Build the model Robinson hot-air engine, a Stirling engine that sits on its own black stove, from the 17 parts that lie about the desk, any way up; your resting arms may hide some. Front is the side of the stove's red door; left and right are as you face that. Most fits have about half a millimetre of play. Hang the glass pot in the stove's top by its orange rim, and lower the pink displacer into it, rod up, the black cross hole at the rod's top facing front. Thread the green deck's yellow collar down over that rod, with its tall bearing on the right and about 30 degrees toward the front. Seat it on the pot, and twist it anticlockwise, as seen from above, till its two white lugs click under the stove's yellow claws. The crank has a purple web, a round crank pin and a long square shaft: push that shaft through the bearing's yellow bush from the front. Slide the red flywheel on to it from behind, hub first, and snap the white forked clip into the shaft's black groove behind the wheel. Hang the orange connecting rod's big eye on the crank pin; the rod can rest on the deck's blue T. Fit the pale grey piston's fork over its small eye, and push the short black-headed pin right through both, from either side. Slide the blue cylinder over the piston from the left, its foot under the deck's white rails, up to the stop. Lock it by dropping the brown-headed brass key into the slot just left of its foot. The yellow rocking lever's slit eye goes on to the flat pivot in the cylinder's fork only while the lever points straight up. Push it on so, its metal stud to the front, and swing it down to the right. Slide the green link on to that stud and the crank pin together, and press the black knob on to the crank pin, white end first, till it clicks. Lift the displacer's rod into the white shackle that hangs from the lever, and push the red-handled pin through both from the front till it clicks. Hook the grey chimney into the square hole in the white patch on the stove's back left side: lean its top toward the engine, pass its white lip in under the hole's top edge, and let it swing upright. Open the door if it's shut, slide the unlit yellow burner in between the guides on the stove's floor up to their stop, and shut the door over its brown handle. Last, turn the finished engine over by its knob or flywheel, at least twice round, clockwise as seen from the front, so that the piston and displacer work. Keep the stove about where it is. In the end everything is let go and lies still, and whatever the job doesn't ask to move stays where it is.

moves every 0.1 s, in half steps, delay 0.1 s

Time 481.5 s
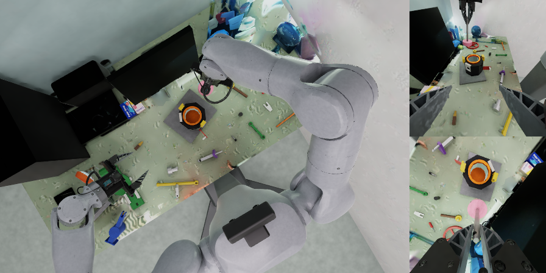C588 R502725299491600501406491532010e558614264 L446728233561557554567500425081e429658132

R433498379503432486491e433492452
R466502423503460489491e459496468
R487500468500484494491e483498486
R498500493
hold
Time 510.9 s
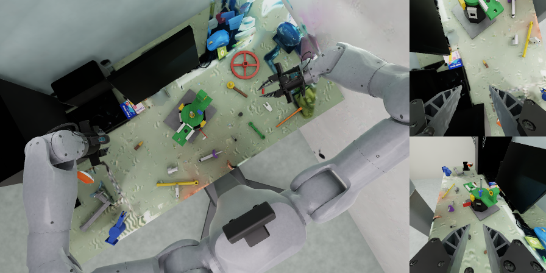C588 R550728293422557475470500595021e612628266 L415723246517597516533509406046e423643164

L517522425515468464500e501566384
L536522440516472463500e511574397
L550520454518474462500e518580406
L558518469518478462500e524584420
L565512485518482464500e526584436
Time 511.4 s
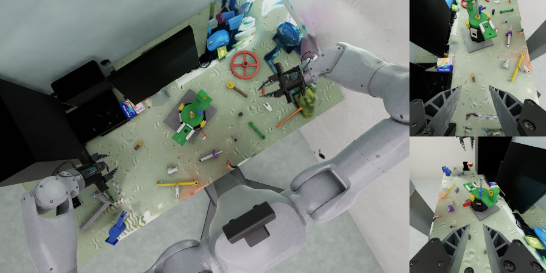C588 R550728293422557475470500595021e612628266 L425728232541584536558507419046e426661139

L566508492516486466500e530580446
L566502500518490467500e532578459
L562494510519492471500e529570470
L551492511515494476500e527558478
L541492509512496481500e522548486
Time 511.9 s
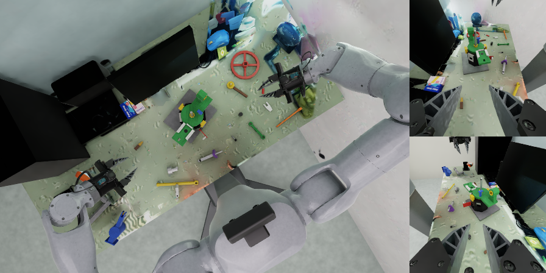C588 R550728293422557475470500595021e612628266 L441729232558564551566501425046e432678129

L531492508510498487500e517534491
L520496505504498493500e510520496
L507498501e504508499
hold
hold
